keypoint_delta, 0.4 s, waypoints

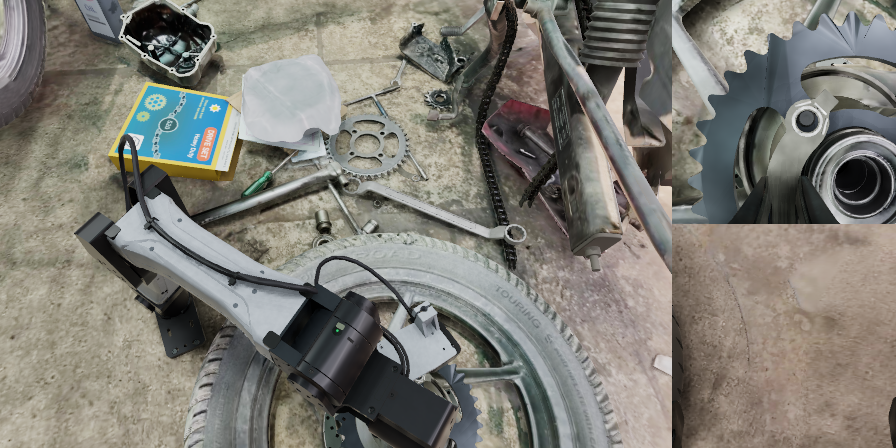R 305 470 -361, 42 88 21, 43 1 -90, 98. L 73 578 111, 36 92 17, 53 -5 -85, 15. Camera 771, 0 86 51, 100 0 0

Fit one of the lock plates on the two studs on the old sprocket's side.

R500500500500500500500500500 L508521496486505514490501506
